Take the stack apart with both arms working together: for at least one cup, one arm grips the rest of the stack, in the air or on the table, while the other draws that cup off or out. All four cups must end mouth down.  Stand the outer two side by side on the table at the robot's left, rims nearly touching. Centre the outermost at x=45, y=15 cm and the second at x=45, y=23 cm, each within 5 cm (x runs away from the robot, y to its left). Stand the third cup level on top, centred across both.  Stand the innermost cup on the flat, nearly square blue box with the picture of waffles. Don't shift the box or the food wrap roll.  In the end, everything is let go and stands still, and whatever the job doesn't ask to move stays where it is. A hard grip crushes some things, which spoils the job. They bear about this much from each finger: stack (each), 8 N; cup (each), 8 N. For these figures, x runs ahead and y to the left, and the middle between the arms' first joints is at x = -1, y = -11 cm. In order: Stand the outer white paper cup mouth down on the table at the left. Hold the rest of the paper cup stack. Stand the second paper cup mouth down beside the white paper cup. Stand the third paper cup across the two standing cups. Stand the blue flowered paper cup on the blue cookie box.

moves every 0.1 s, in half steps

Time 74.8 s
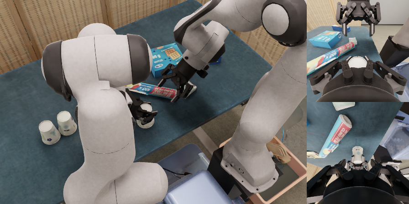C555 R514748432443573463554500416085e587610392 L503761425572552546554500416042e475618355

L505476492
L504468490
L504456490
L503446488
L502434485
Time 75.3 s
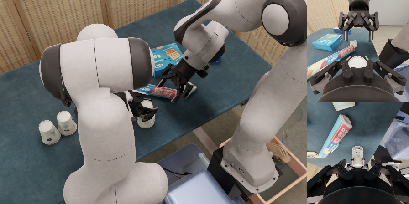C555 R514748432443573463554500416085e587610392 L503754426572551547555500416042e476616349

L503426483
L502416485
L501412484
L497420489
L494432494
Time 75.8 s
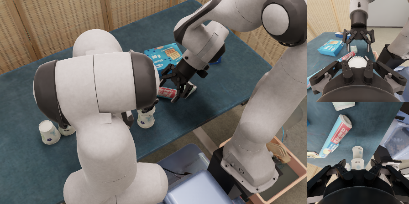C555 R514748432443573463554500416085e587610392 L503740426572551547555500416042e478611334

L495458492
L496482491
L499498487
L499508487495502504500
L497510489495504504500
